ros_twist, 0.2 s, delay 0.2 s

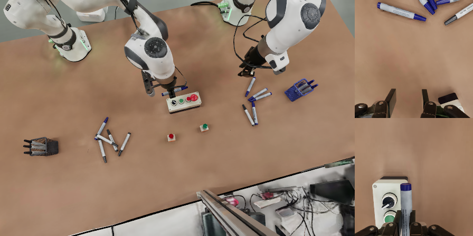R 465 -32 139, -1 10 -99, -100 -3 1, 15. L 471 307 207, -12 -18 -98, 90 -44 -3, 40. Camera 827 -93 951, -26 7 -96, 24 97 0

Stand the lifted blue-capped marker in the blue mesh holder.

right_twist: {linear: {x: -0.061, y: 0.129, z: 0.019}, angular: {x: 0.04, y: -0.01, z: -0.49}}
right_gripper: {position: 0.000}
left_twist: {linear: {x: -0.041, y: -0.121, z: 0.002}, angular: {x: -0.31, y: 0.10, z: -0.02}}
left_gripper: {position: 0.040}
